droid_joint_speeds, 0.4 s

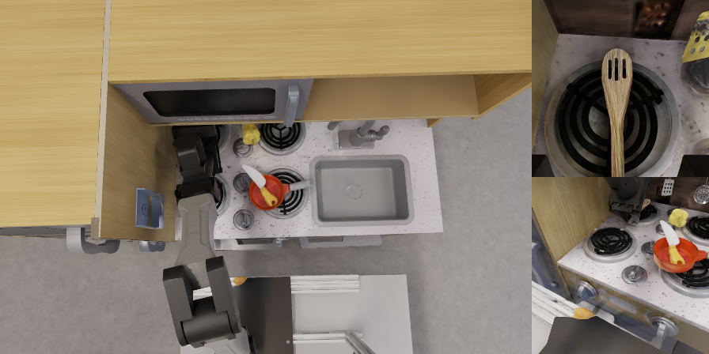R joints 9 114 66 0 6 5, 462 64 23, 68 1 -74, 3 -100 2, 30. Camera 225 -72 995, 18 -1 -98, -6 -100 0

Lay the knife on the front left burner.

[-0.07, -0.47, -0.35, -0.05, -0.09, -0.11, 0.60]
